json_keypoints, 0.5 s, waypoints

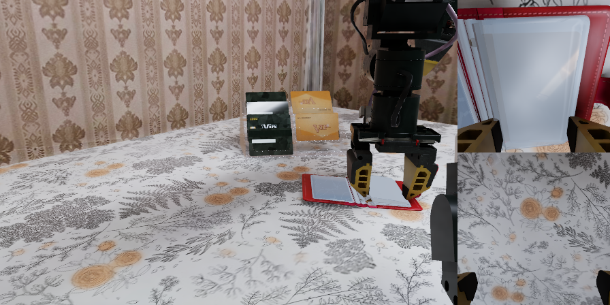R 267 -226 171, 18 7 -98, 34 -94 -1, 92. L 198 38 19, -2 1 -100, -80 -59 1, 50. Camera -8 536 228, 69 -65 -30, -69 -73 0
{"right": {"points": [245.6, -235.2, 288.3, 248.0, -173.6, 171.1, 286.1, -278.8, 170.1]}, "left": {"points": [201.1, 36.9, 138.7, 170.5, 16.9, 19.2, 226.4, 58.2, 18.2]}}

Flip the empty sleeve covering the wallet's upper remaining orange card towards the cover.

{"right": {"points": [245.6, -235.2, 288.4, 248.1, -174.1, 171.2, 285.9, -278.3, 170.1]}, "left": {"points": [239.5, 63.9, 140.5, 182.3, 24.5, 37.2, 232.3, 61.7, 16.3]}}
